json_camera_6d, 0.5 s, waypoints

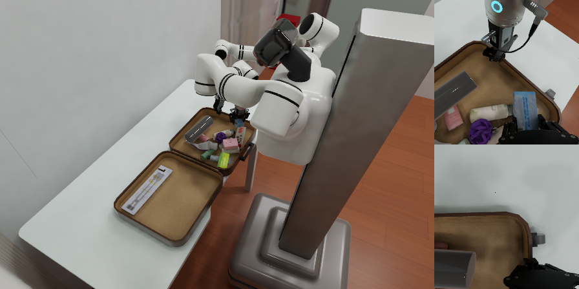R 11 -166 1350, -1 70 72, 47 -63 62, 6. L 96 -108 1207, -1 39 92, 96 -26 12, 39. Camera 894, 0 -70 -71
{"right": {"position": [0.011, -0.166, 1.350], "rotation": [-0.881, -0.345, 0.325, 0.474, -0.628, 0.617], "gripper": 0.006}, "left": {"position": [0.096, -0.108, 1.207], "rotation": [-0.284, -0.883, 0.373, 0.959, -0.257, 0.121], "gripper": 0.039}}

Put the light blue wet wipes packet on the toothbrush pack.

{"right": {"position": [0.011, -0.166, 1.350], "rotation": [-0.880, -0.344, 0.326, 0.474, -0.628, 0.617], "gripper": 0.000}, "left": {"position": [-0.057, -0.035, 1.112], "rotation": [-0.557, -0.782, 0.278, 0.813, -0.445, 0.376], "gripper": 0.026}}
